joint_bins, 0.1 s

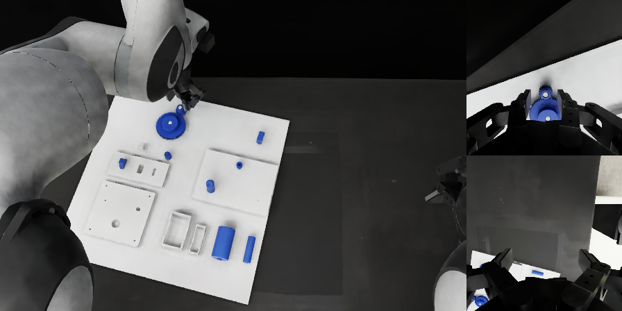R joints 1 -42 -1 -153 -1 113 46, 336 -252 316, 3 0 -100, -100 0 -3, 85. L joints -9 41 -3 -94 3 137 -24, 677 104 60, 2 -1 -100, -57 -82 0, 35. Camera 236 -2 822, 38 -1 -93, -1 -100 0

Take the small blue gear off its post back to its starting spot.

128 128 128 128 128 128 128 255 128 128 128 128 128 128 128 105
